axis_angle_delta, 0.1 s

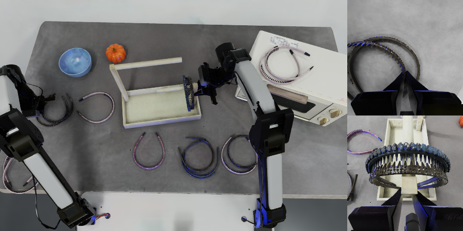R 438 -72 95, -10 64 -76, 99 14 -1, 15. L 390 542 13, -8 0 -100, -19 98 1, 3. Camera 4 0 929, 38 1 -93, 1 -100 -1

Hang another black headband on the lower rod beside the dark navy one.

right rotation: 0.97 0.21 0.06 0.1; gripper: 0.0
left position: 0.1 0.0 0.7; rotation: 0.06 -0.62 -0.79 0.3; gripper: 0.0
